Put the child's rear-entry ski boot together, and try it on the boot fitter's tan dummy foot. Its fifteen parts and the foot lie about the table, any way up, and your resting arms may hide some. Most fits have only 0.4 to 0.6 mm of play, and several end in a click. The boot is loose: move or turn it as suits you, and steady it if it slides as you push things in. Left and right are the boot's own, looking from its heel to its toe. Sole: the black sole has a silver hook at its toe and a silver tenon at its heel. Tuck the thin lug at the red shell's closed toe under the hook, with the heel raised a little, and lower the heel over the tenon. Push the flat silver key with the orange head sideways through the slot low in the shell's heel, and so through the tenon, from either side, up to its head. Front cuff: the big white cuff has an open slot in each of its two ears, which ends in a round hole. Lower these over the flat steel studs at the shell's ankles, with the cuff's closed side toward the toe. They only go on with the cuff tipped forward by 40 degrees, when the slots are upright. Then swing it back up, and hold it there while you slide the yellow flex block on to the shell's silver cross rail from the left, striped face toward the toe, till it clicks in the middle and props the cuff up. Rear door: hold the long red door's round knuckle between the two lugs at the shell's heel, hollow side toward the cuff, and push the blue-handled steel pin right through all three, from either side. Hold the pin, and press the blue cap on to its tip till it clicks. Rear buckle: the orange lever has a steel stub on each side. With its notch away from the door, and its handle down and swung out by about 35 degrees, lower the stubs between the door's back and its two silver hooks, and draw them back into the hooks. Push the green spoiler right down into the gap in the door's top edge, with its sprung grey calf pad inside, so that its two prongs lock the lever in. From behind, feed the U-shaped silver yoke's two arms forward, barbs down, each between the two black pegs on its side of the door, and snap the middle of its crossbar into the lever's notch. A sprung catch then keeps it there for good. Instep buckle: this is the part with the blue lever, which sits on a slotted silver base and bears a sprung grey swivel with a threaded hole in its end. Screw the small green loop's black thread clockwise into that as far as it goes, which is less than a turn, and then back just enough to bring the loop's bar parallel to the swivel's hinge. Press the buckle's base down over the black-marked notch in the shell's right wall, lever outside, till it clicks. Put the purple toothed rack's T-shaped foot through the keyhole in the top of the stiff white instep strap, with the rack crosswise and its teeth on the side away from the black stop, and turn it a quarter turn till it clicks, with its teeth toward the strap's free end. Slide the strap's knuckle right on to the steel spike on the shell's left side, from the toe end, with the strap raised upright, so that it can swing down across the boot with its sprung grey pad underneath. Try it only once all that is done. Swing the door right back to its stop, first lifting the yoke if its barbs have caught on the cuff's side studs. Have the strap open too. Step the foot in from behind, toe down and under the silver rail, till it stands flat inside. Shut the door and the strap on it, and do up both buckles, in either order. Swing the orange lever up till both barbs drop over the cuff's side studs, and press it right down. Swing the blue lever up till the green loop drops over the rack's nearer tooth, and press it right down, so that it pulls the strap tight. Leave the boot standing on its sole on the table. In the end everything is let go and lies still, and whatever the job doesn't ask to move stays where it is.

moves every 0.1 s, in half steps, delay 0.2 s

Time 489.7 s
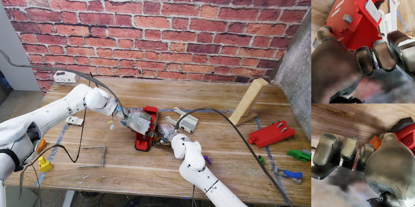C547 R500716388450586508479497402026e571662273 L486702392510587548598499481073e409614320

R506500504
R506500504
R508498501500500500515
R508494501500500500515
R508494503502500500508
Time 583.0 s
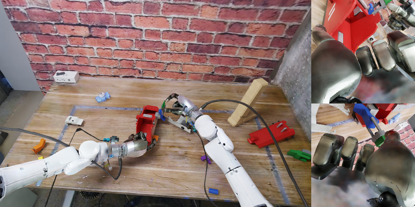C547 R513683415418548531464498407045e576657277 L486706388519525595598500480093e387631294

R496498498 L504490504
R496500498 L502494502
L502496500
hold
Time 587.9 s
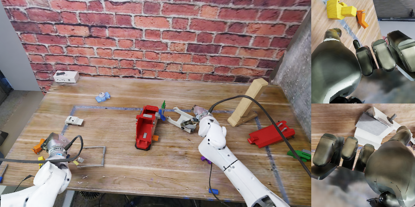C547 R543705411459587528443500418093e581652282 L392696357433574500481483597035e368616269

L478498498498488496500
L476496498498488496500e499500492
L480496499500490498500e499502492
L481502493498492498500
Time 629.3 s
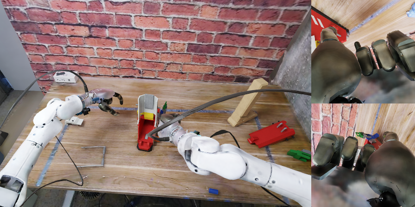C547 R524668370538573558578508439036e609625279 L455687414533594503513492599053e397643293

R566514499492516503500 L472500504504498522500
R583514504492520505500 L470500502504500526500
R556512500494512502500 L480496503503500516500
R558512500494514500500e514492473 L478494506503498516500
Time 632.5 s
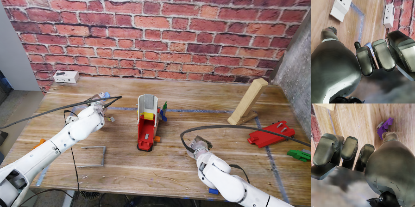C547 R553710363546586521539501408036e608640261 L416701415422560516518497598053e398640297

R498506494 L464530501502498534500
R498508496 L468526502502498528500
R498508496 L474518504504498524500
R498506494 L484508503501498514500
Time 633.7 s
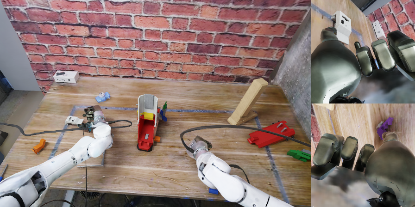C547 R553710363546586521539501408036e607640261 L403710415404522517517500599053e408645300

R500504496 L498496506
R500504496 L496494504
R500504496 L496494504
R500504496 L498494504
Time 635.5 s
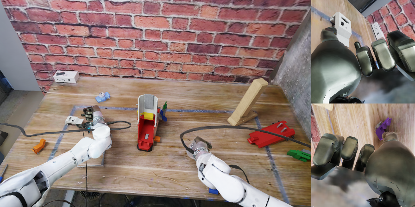C547 R553712363546587520539501408036e607641261 L399711416404521517517500599053e408645300

R514522503 L476504500
R512518503 L478504500
R510516501 L480504499
R508514501 L482504499
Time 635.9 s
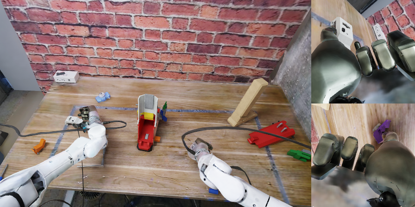C547 R555716363546587520540500408036e607641261 L396711417404521517517500599053e407645300

R508512503 L482506499
R506510502 L484504499
R506506502500500500486 L488504499500500500487
R504506502500500500486 L492502499500500500487
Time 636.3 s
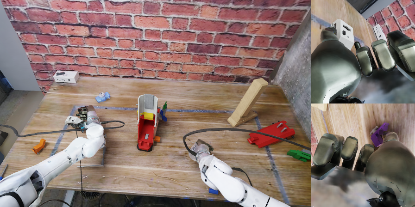C547 R557718364546587520540500408036e607641260 L394712417404521517517500599053e407645300

R504504502500500500472 L492504497500500500460
R502502500500500500480 L494504496500500500460
R500500500500500500490 L494504496500500500469
R502500500500500500490 L496504496498500500469
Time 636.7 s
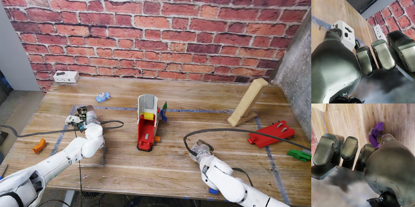C547 R557719364546587520540500408013e607641260 L393712417404521517517499598034e406645300

R502500500500500500490 L496504496498500500469
L496502496
L496502496
L496504496
L496504496
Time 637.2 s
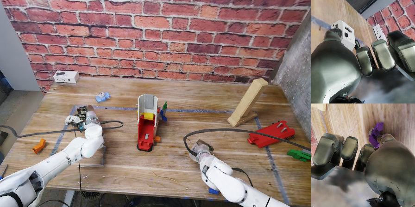C547 R557719364546587520540500408013e607641260 L393711417404521517518500598034e406645300

L496504496
L496504496
L496504496
L496502496
L498502496
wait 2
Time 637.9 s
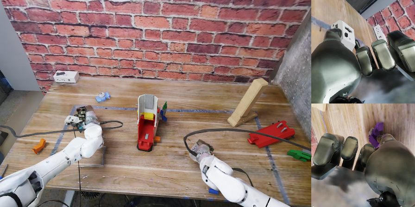C547 R557719364546587520540500408013e607641260 L393711417404521517518500598034e405644299

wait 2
L502472500
L504442502
L505418510
L503434514
L507434514506502498490
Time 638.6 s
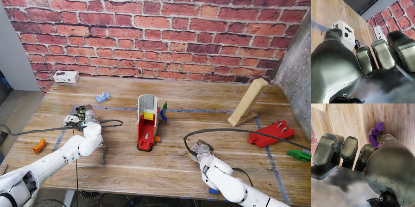C547 R557719364546587520540500408013e607641260 L393703416404521517517501598034e401642299

L513428511
L515412515
L511432517
L511434513506504500490
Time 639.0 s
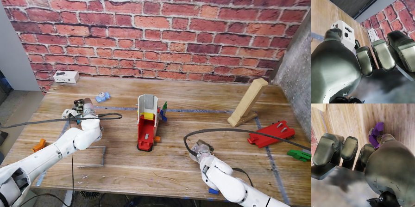C547 R557719364546587520540500408013e607641260 L395692417404522517518500598034e397637299

L511428507
L513412509506504500490
L509432511506502500490
L509434507506502502490
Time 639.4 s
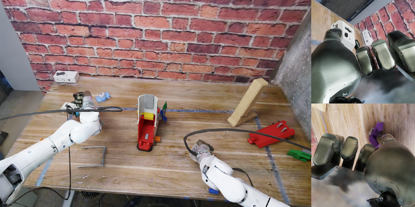C547 R557719364546587520540500408013e607641260 L397682418404522520520499598034e394634299

L510430501504504504490
L514412503506506504490
L508432505506504502490
L508434501506504502490
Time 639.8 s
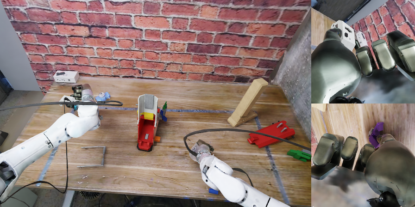C547 R557719364546587520540500408013e607641260 L399670417405520522522498597034e391630300

L510428495504504504490
L512412495506504506490
L508432501508502503490
L510436497506504502490
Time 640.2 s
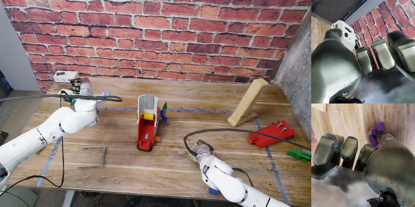C547 R557719364546587520540500408013e607641260 L401658416405518525525497597034e388626299

L515430489504506504490
L519412489506508506490
L514436495506506502490e492492495
L532476496499510492490e498502496
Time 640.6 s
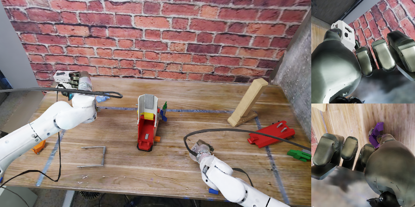C547 R557719364546587520540500408013e607641260 L404646414406515529529495596034e385623299

L555510490493514484490
L565518489491516485490
L560524492491514485490
L560532494491512483490
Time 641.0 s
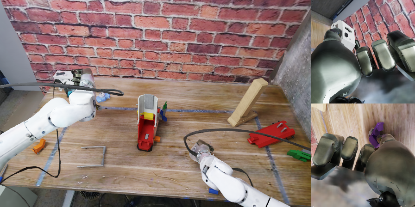C547 R557719364546587520540500408013e607641260 L412647412409523535536497593034e385622298

L562540491489512481490
L542522497493508486490
L540518495493508486490
L551524490491510483490
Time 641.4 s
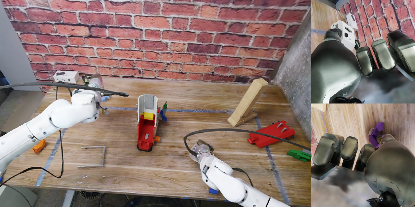C547 R557719364546587520540500408013e607641260 L422654410415536539542500591034e385624298

L563532487491512481490
L542518493495506488490
L543518491493506486490
L555522486491510483490
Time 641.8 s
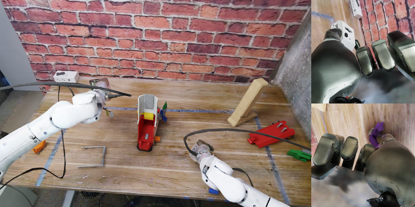C547 R557719364546587520540500408013e607641260 L432660407422547542548502588034e386625298

L565526483490512479490
L541514489495506486490
L543512487493506486490
L557516482491508483490
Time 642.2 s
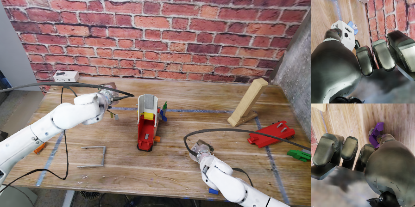C547 R557719364546587520540500408013e607641260 L441665404430558543553502585034e387626298

L569518479491512481490
L543510487495508488490
L543506485493506486490
L555508478491508481490
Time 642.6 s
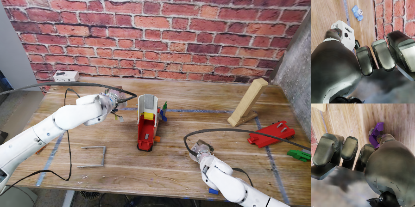C547 R557719364546587520540500408013e607641260 L451669400439567542559502581034e388628299

L568512475490510479490
L541506487495506488490
L545502483493506486490
L556502474491508481490
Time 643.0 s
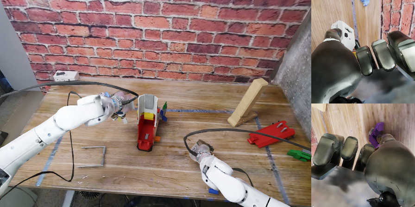C547 R557719364546587520540500408013e607641260 L462672395450577540563501578034e389630298

L566504469488510477490
L566502467488510479490
L566496469490508479490
L566494469490508477490
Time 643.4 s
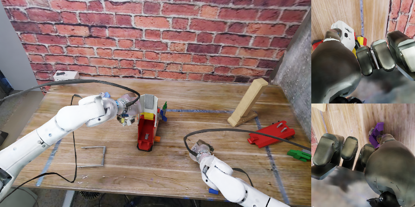C547 R557719364546587520540500408013e607641260 L474673388465587535568498573034e391632298

L566492465488508477490
L563490463488508477490
L562486465488508479490
L561484463488508477490
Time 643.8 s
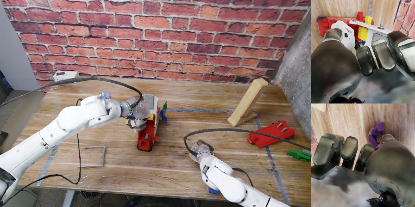C547 R557719364546587520540500408013e607641260 L485673381479593529571494570034e392634298

L561480463488508477490
L556480466490508479490
L557474464490508477490
L557472462488508475490
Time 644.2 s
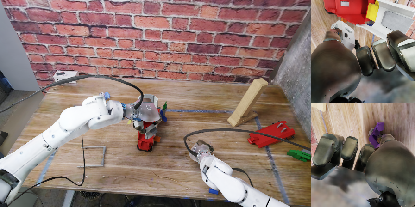C547 R557719364546587520540500408013e607641260 L497670373494597522574490566034e394636298

L554472464488506477490
L550470466488506479490
L551464462486506477490
L548464466488506477490
